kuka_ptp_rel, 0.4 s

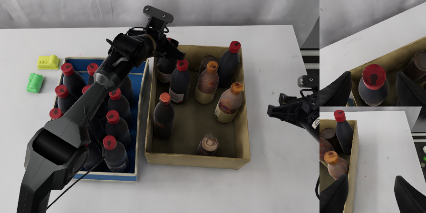R joints -3 59 -57 0 45 0, 298 -317 303, 76 -5 -64, -7 -100 0, 53. L joints -30 131 -127 -2 42 1, 537 -34 221, 65 -39 -65, -52 -85 -1, 54. Camera -3 0 865, 46 -2 -89, -2 -100 1

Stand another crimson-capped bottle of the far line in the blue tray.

R: GRIP(54.5)
L: PTP_REL {A1 -0.14, A2 2.61, A3 -1.56, A4 0.12, A5 -1.06, A6 -0.15}
L: GRIP(54.5)
